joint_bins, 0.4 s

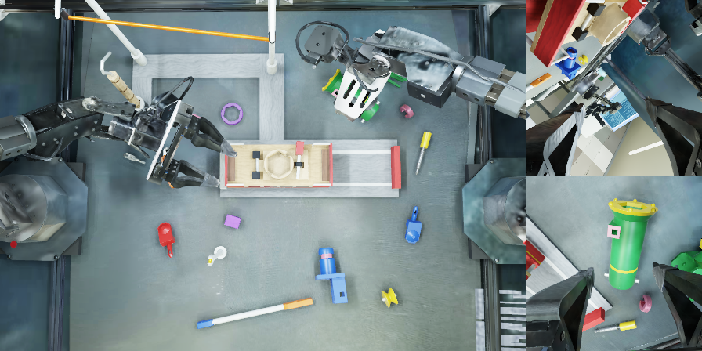R joints -36 10 16 0 61 -4, 219 -155 82, 2 4 -100, 86 -51 0, 57. L joints 36 -4 52 -102 51 -3, 69 85 162, -30 -89 -34, 63 -45 64, 58. Camera -3 4 857, 8 2 -100, 1 -100 -2

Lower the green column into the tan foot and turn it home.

129 133 134 126 115 140 255 129 145 131 96 136 127 255
